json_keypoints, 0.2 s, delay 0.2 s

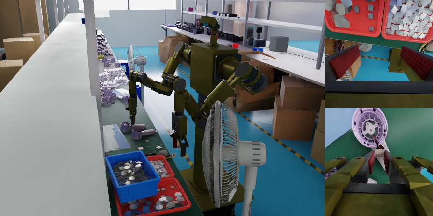R 462 -246 69, -2 -13 -99, -46 -88 12, 20. L 409 442 168, 0 2 -100, 2 -100 -2, 83. Camera 949 1676 891, -32 -88 -34, -94 34 0
{"right": {"points": [464.1, -230.4, 188.0, 470.6, -228.4, 66.6, 452.4, -263.3, 71.5]}, "left": {"points": [409.8, 439.5, 287.6, 410.4, 390.5, 166.5, 408.5, 493.4, 168.7]}}

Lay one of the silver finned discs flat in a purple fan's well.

{"right": {"points": [498.6, -235.8, 193.5, 474.0, -228.8, 74.7, 457.4, -262.4, 82.3]}, "left": {"points": [411.8, 440.5, 289.3, 412.3, 391.4, 168.3, 410.4, 494.4, 170.4]}}
